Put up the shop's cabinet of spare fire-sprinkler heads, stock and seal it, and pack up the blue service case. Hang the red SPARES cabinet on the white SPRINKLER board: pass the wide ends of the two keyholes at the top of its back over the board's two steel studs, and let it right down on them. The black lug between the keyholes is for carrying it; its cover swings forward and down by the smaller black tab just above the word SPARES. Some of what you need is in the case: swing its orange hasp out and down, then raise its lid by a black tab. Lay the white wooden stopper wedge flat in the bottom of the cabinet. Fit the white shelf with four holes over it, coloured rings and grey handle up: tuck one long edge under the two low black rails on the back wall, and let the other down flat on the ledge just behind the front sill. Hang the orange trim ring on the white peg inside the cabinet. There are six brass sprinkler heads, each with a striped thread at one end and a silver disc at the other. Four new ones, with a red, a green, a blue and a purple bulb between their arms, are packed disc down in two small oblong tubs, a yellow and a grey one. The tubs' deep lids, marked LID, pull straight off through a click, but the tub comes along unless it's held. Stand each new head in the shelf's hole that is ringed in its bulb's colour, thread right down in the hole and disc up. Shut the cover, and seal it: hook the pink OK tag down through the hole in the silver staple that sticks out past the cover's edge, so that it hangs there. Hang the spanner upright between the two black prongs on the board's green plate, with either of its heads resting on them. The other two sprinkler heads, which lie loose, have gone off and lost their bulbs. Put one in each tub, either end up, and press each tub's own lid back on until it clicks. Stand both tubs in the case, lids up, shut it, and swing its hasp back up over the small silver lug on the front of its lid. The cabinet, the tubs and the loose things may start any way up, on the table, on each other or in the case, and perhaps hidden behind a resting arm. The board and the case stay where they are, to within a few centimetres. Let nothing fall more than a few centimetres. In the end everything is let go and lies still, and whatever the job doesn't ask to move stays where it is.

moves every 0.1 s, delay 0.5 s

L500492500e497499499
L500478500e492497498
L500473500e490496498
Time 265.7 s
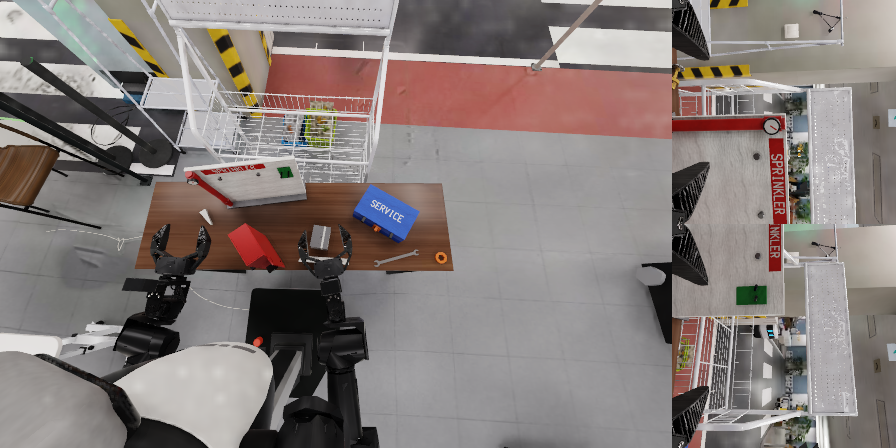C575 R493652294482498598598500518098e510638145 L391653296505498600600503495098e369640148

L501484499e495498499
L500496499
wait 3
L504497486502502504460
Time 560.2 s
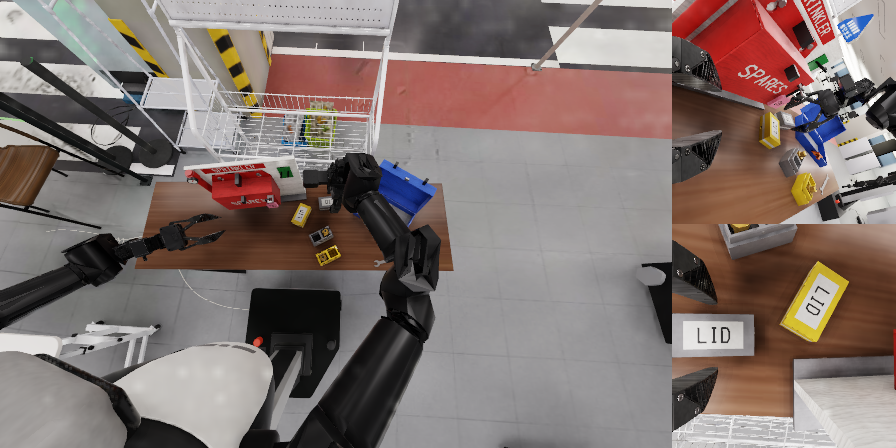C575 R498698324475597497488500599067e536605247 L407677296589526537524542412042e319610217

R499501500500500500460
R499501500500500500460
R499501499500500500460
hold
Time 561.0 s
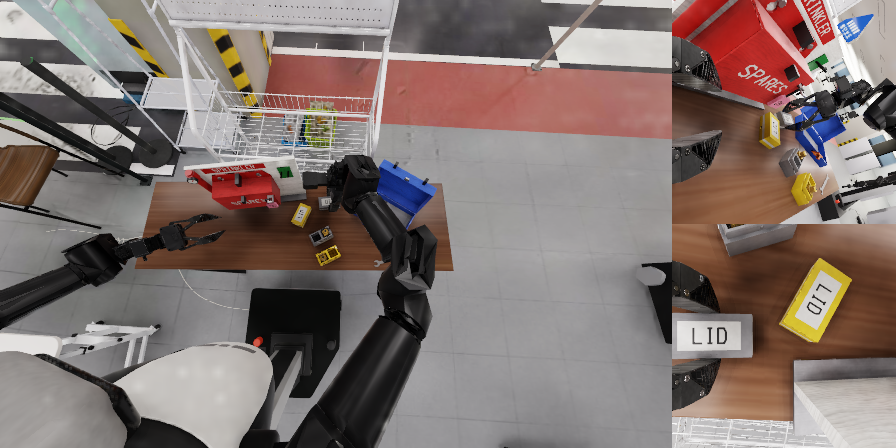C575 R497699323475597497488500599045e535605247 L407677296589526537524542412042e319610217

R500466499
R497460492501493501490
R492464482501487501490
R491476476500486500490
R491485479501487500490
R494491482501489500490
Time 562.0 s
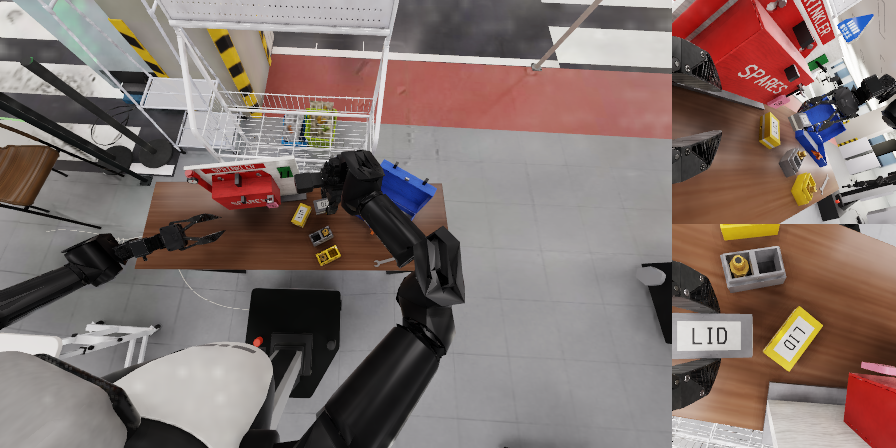C575 R493685313475597492470500595045e544599243 L407677296589526537524542412042e319610217

R499494494501496500490
R499495495501497500490
R499495495500496500490
R498495495500496500490
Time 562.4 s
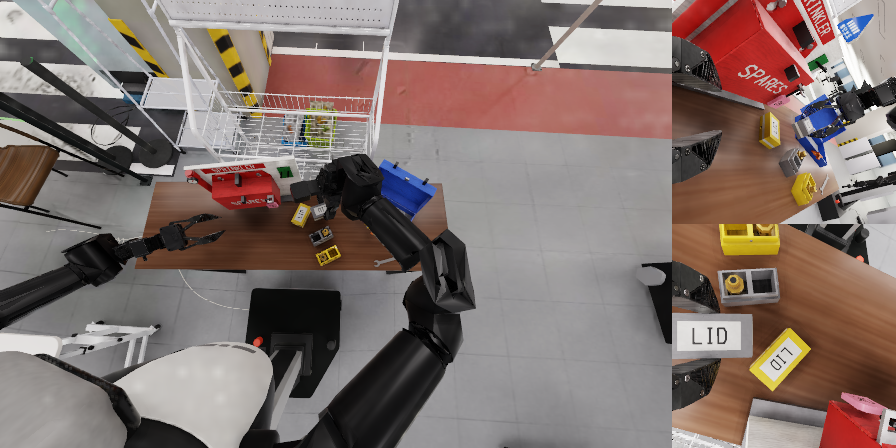C575 R492683308476597490462501592045e547598242 L407677296589526537524542412042e319610217

R499495495501497500490
R500496497
R501497500
R501498502
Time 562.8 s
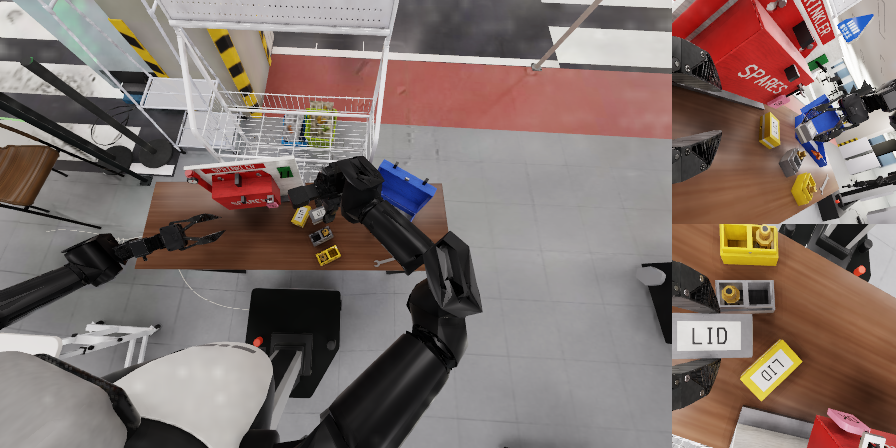C575 R491682305476596488456500590045e548597240 L407677296589526537524542412042e319610217

R502498502
R501498501
hold
hold
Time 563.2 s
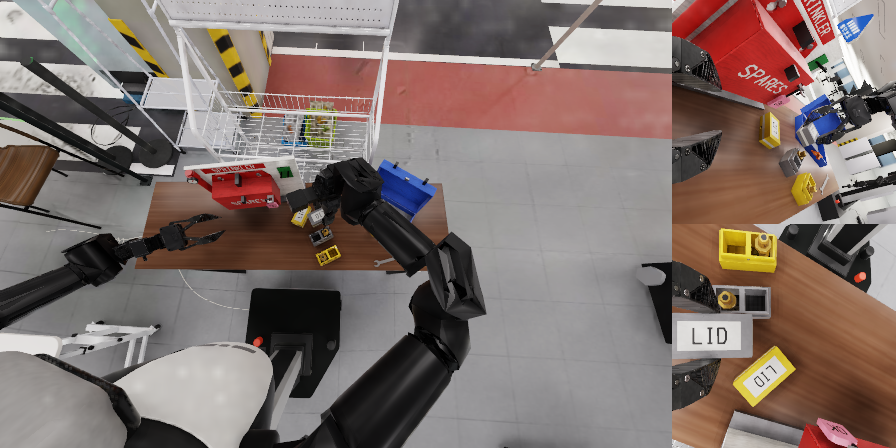C575 R490681304477596488454500589045e549597240 L407677296589526537524542412042e319610217

hold
hold
R500501489
R500503478
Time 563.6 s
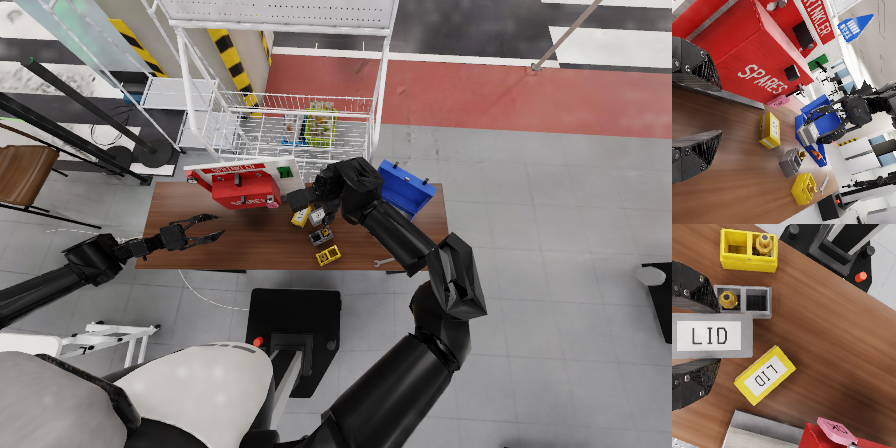C575 R490681304477597488454500589045e549597239 L407677296589526537524542412042e319610217

R499505471500499499490
R498505470
R498503481
R499507486
R499510487
R499509488
R499510495
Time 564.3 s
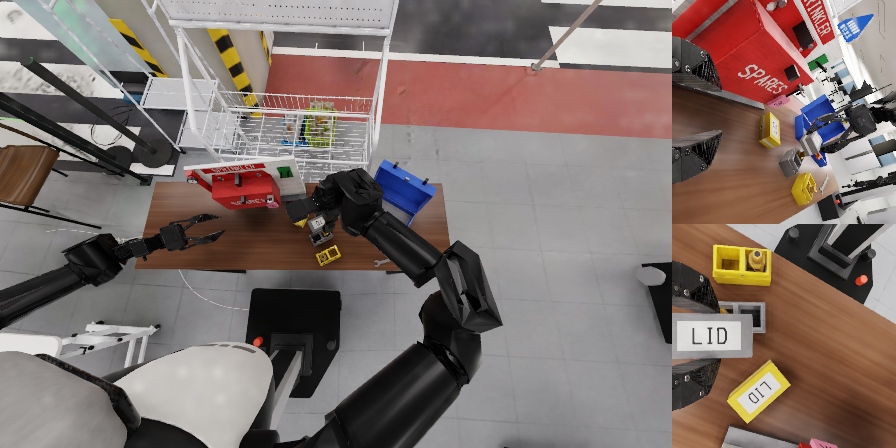C575 R490681294478597489454500589045e553596235 L407677296589526537524542412042e319610217

R500511499
R499511498
R498509498
R498505498
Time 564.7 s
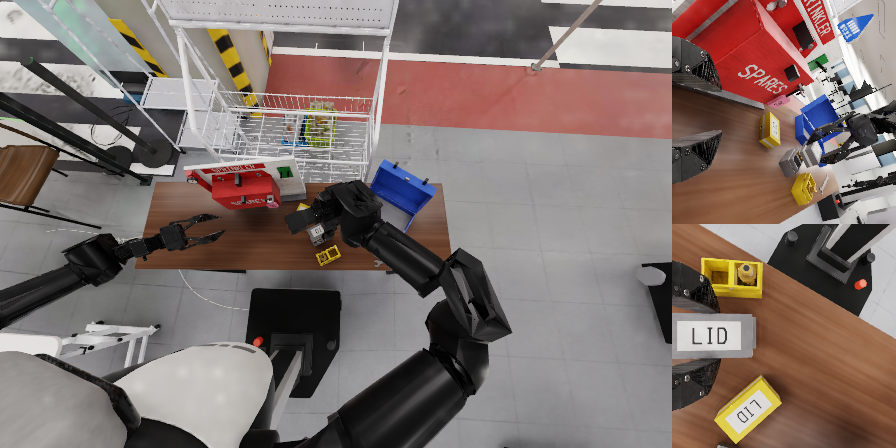C575 R490684290478597489454500589045e555597232 L407677296589526537524542412042e319610217

R499503499
R498503499
R498504499
R498505499
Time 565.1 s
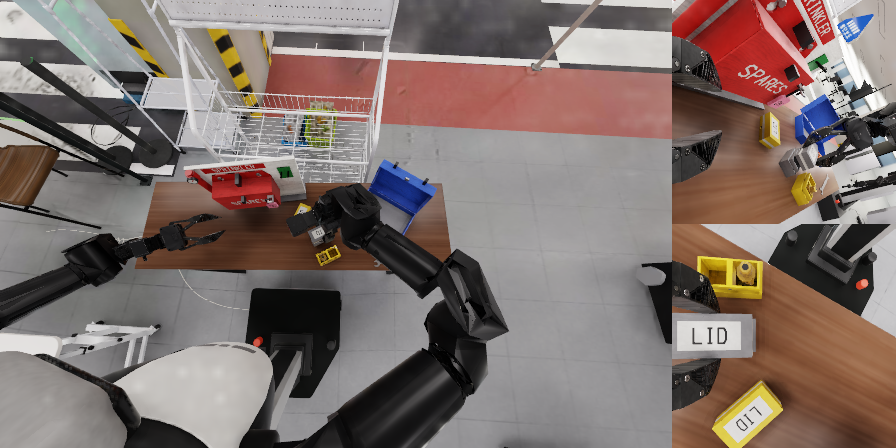C575 R490687290478597489454500589045e555598232 L407677296589526537524542412042e319610217

R499505499
R498506498
R498508498
R498506498
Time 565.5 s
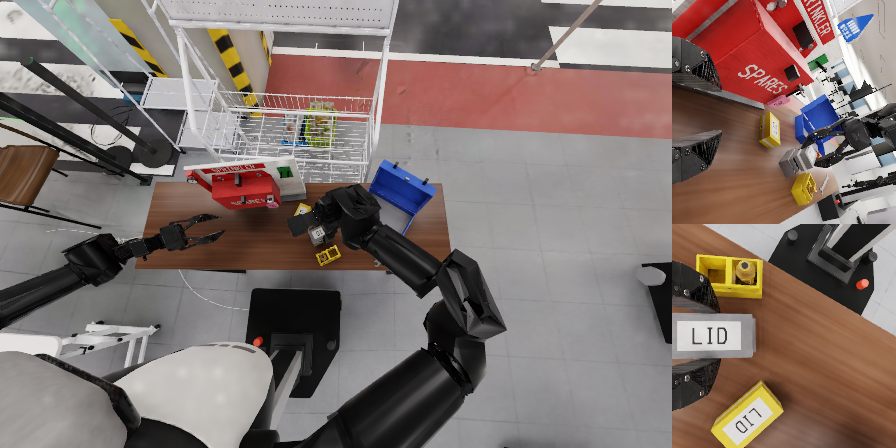C575 R490688290478597489454500589045e555598232 L407677296589526537524542412042e319610217

R499505498
R499502499
R499502499
R499502499
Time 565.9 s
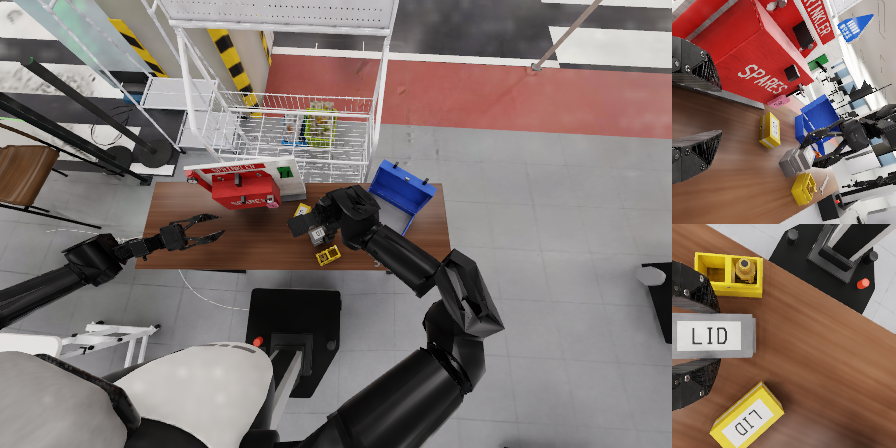C575 R490689290478597489454499589045e555598232 L407677296589526537524542412042e319610217

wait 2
R499504499
R499507499
R500507499
R500503500
R500503500
R500503499
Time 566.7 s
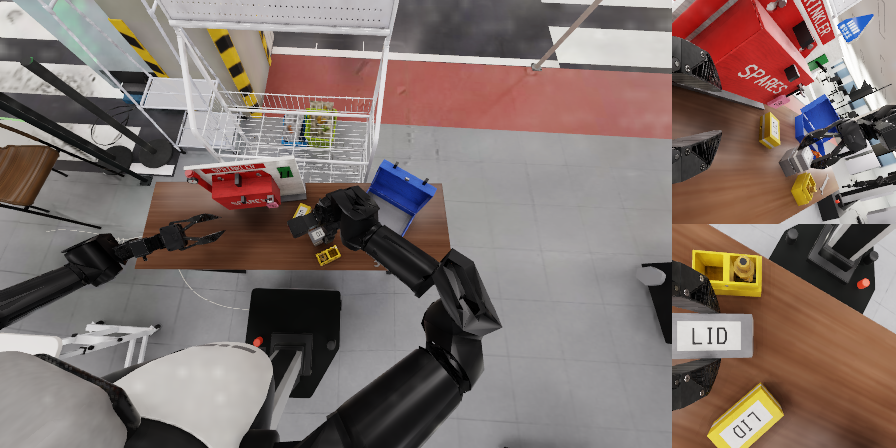C575 R490691290478597489454500589045e554599232 L407677296589526537524542412042e319610217

R500503499
R501503499
R501503499
R500503499
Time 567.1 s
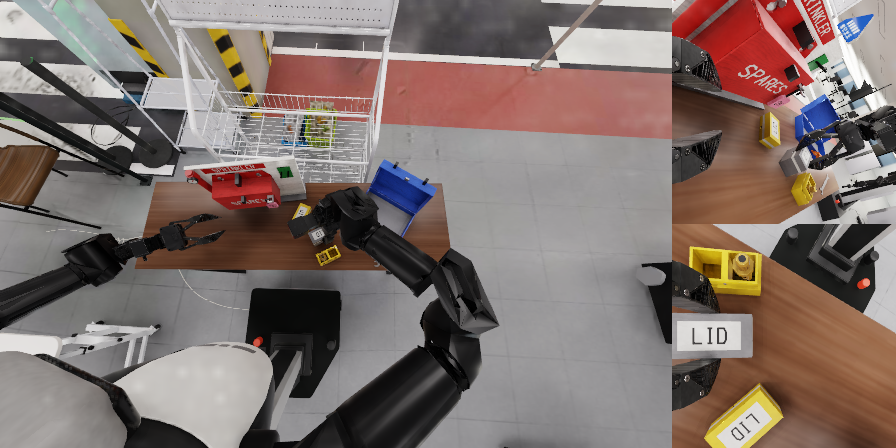C575 R490692290478597489453500588045e554599232 L407677296589526537524542412042e319610217

R500503499
R501503499
R501503499
R500503499
R500503499
R501503499
R501484499
R502466500
R512460510501507500490
R522465518501514500490
R529476519501517500490
R529482520501517500490
R519489513501511500490
R519490514501511500490
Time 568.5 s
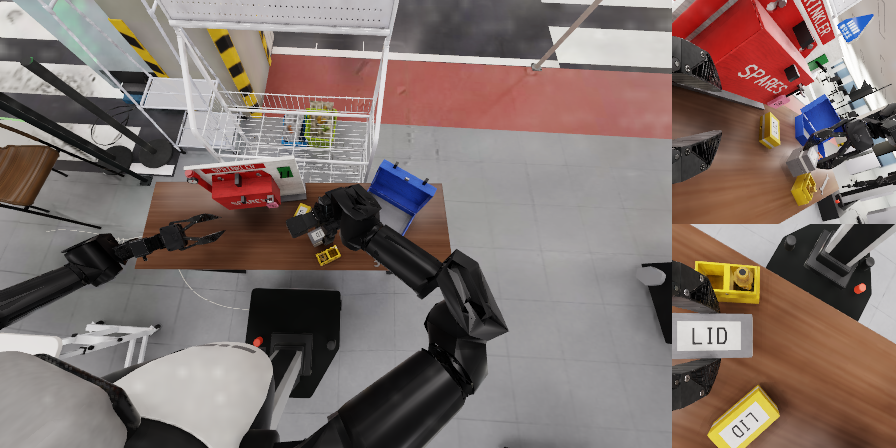C575 R492683290478597489457501590045e556596231 L407677296589526537524542412042e319610217

R525489516501516501490
R520490514501511500490
R520493513501511500490
R525493517500516500490
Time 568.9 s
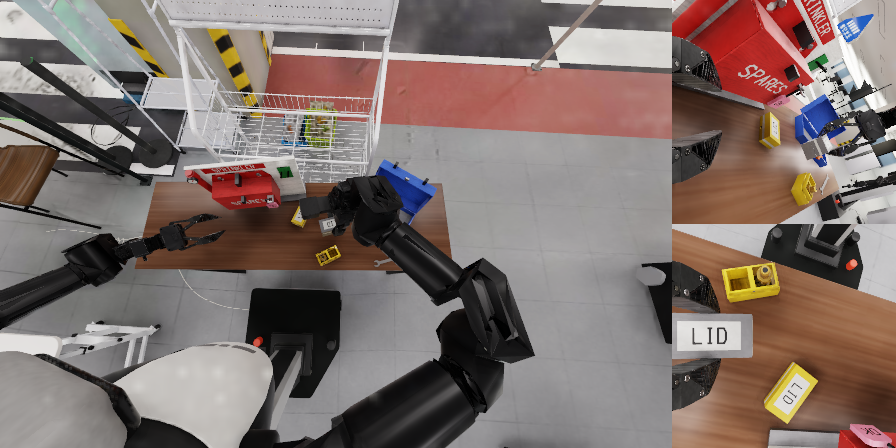C575 R502676296476597494477501597045e559593228 L407677296589526537524542412042e319610217

R533495520501519500490
R532497520501518500490
R532501519500518500490
R531504519500519500490
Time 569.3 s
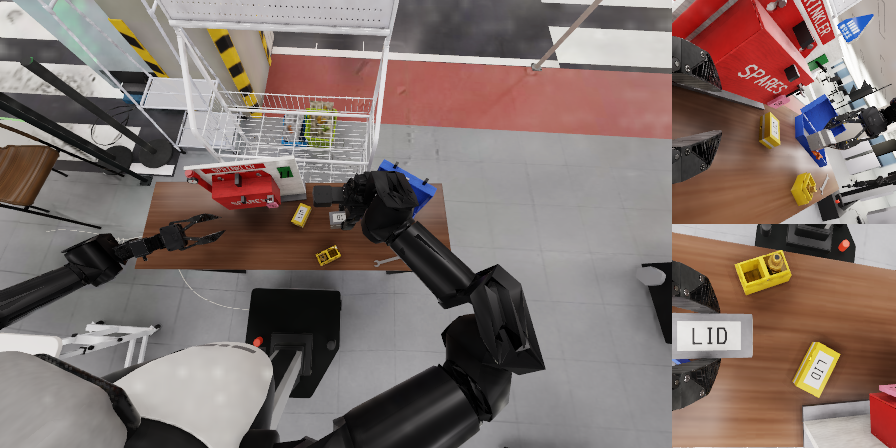C575 R510674301475597498494501600045e560592226 L407677296589526537524542412042e319610217

R527505517500517500490
R523505515501514500490
R518504512501511501490
R510501507500506501490
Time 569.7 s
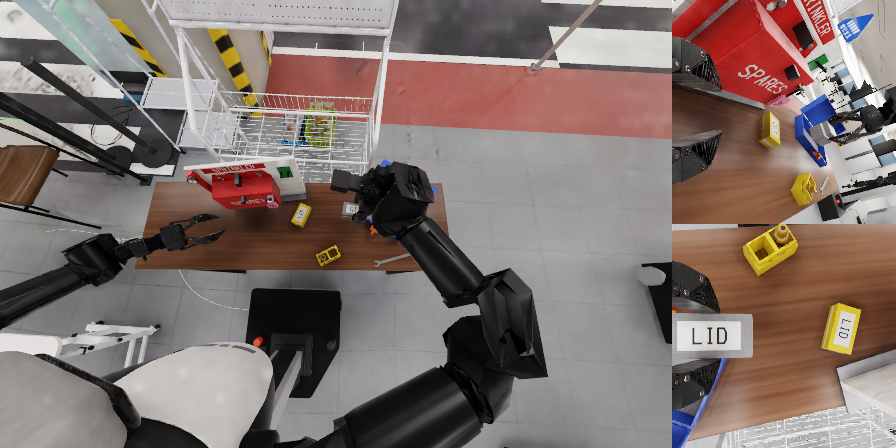C575 R523674308476597505521500598045e560592226 L407677296589526537524542412042e319610217

R508500506500505500490
R508500507501506500490
R509500508501506500490
R508501506500505500490
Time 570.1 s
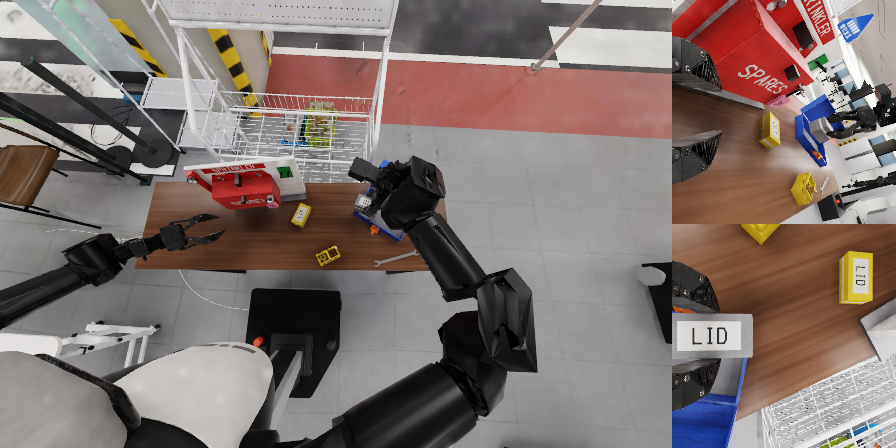C575 R533677314477597510541500591045e559593227 L407677296589526537524542412042e319610217

R506500505500504501490
R506500505500504501490
R506500505501504500490
R505499505501503500490
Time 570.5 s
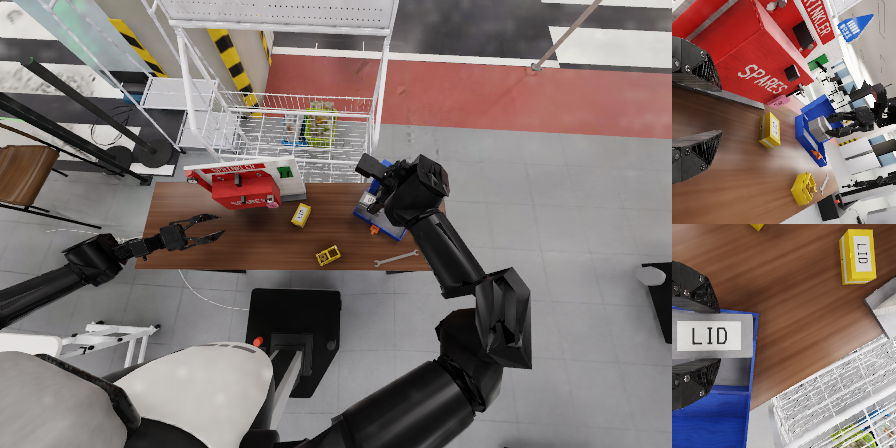C575 R537678316479597512548500588045e559593228 L407677296589526537524542412042e319610217

R503499504
R501498503
R499497502
R499497501
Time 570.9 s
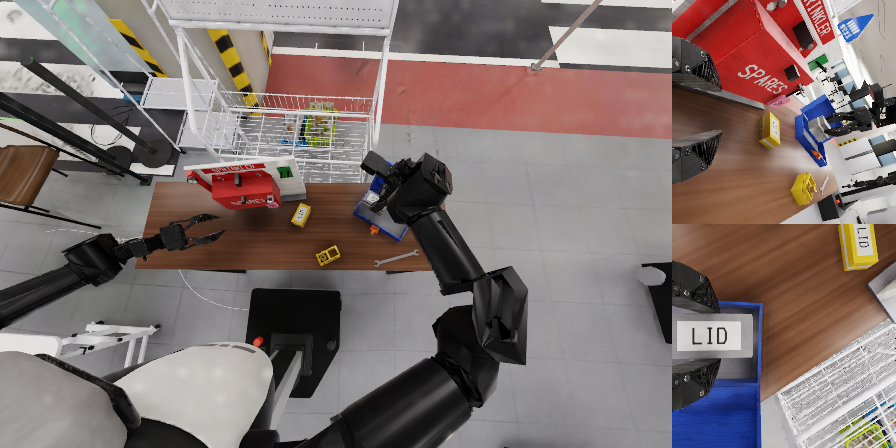C575 R540679318479597513553500585045e558594229 L407677296589526537524542412042e319610217

R499497501
R500498501
hold
hold
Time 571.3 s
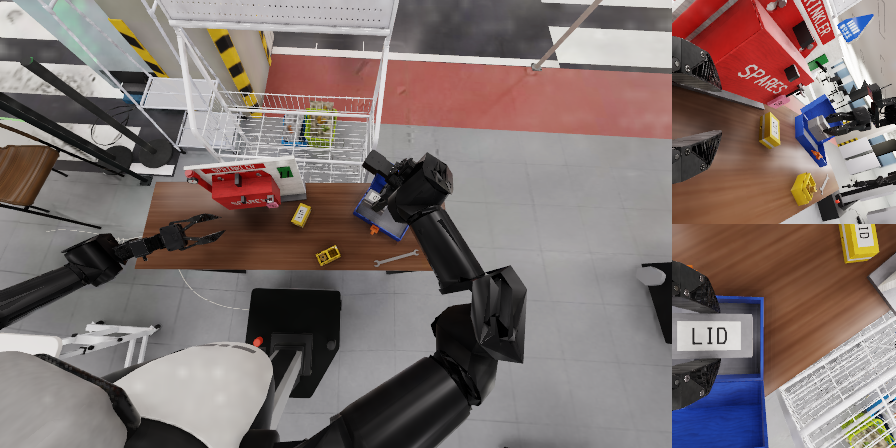C575 R540679318479597513554500584045e558594230 L407677296589526537524542412042e319610217

R500509501500501500490
R501520501500502501490
R499525499
R500524498
R499518499
R499514498
R499508499
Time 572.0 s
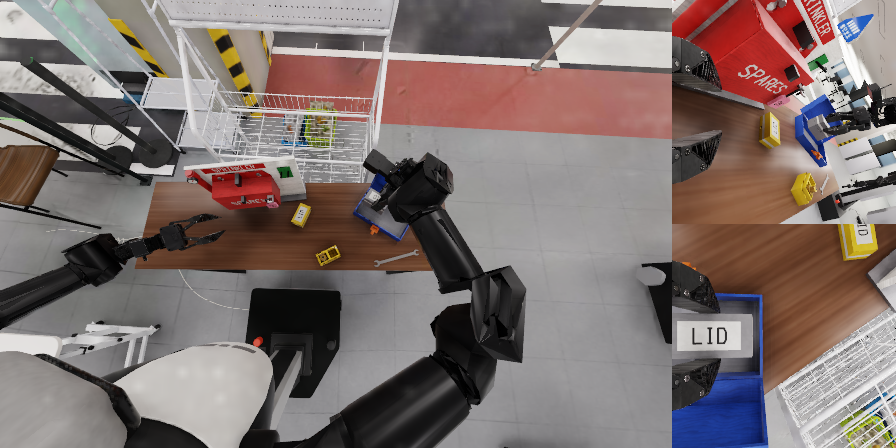C575 R541682319479597514555500584045e557595230 L407677296589526537524542412042e319610217

R498504500
R498502500501500500514
R499502500501500500514
R500501499500500500512
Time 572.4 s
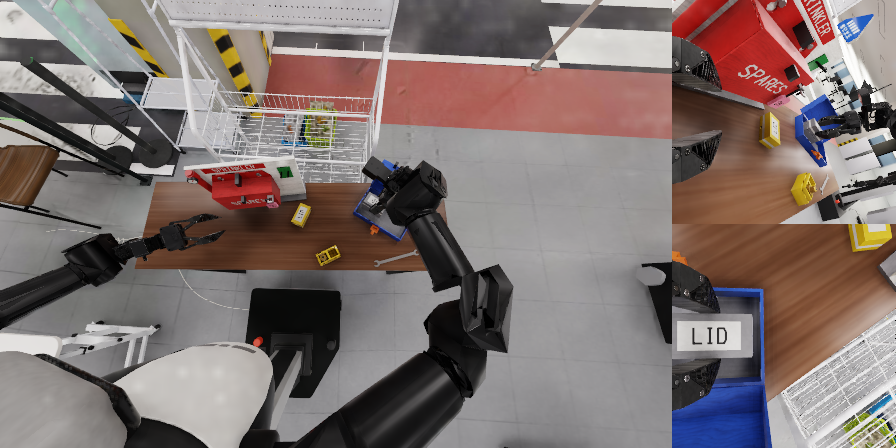C575 R541689319478597514555500583045e556598231 L407677296589526537524542412042e319610217

R500502499500500500506
R500502498
R500502499
hold
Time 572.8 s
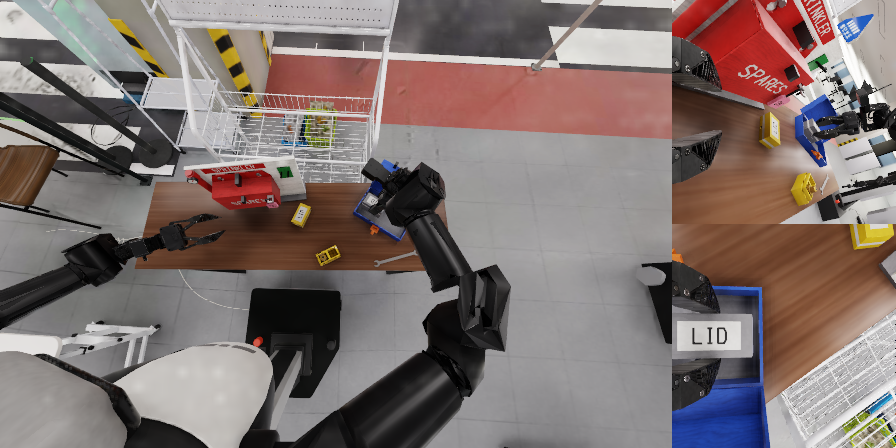C575 R540689319478596515555500583052e556599230 L407677296589526537524542412042e319610217

hold
R501486499
R503473498
R505465499
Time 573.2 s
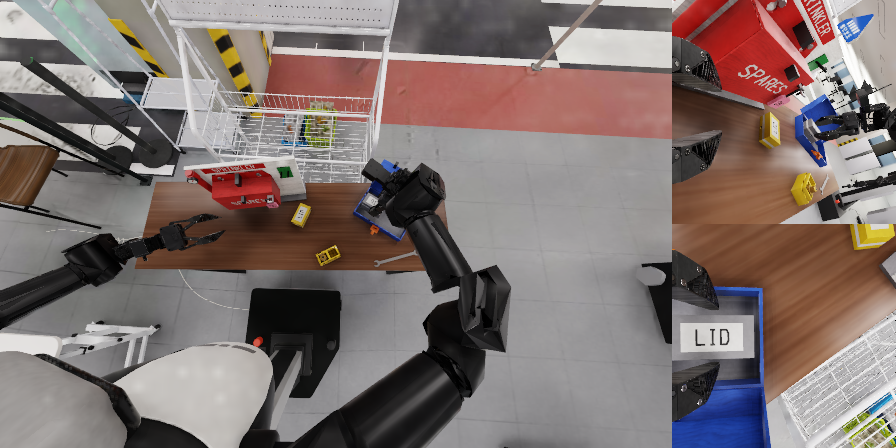C575 R540690319478597515555500583057e556598230 L407677296589526537524542412042e319610217

R504465500
R502479501
R501492502
hold
hold
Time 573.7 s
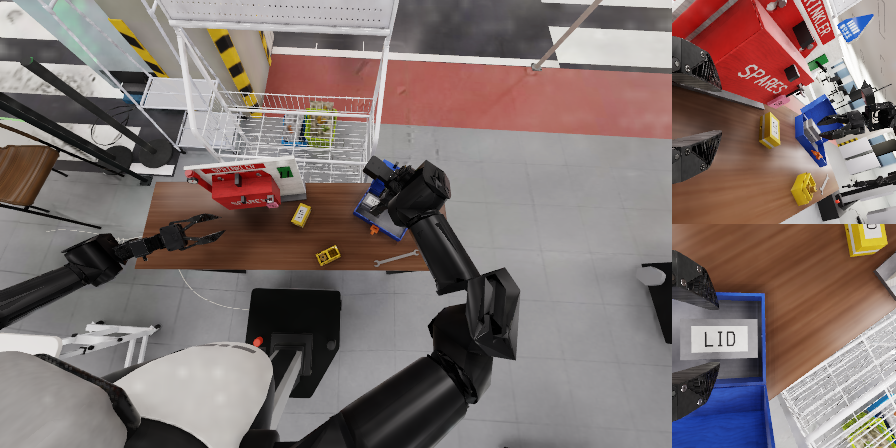C575 R542682317478597514555500583057e558596229 L407677296589526537524542412042e319610217

R506503485499494497473
R512506472499487495473
R509506478499491497479
R508507477498491497491
